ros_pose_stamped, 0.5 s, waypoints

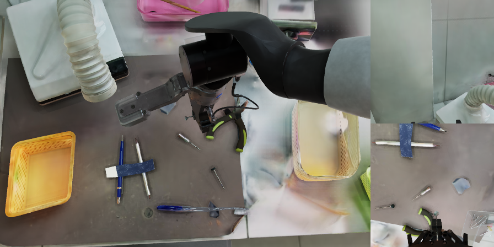R 383 -91 84, 0 0 -100, 97 25 0, 1. L 464 340 239, 93 -24 -29, -25 -97 0, 71. Camera 156 -12 856, 26 -7 -96, -5 -100 6
right_pose: {position: {x: 0.3831, y: -0.0910, z: 0.0838}, orientation: {x: -0.611, y: -0.791, z: -0.001, w: 0.003}}
right_gripper: {position: 0.0009}
left_pose: {position: {x: 0.4644, y: 0.3397, z: 0.2393}, orientation: {x: 0.797, y: -0.101, z: 0.591, w: 0.075}}
left_gripper: {position: 0.0706}

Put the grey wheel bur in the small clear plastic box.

right_pose: {position: {x: 0.4932, y: -0.1222, z: 0.0834}, orientation: {x: -0.447, y: -0.894, z: -0.001, w: 0.002}}
right_gripper: {position: 0.0000}
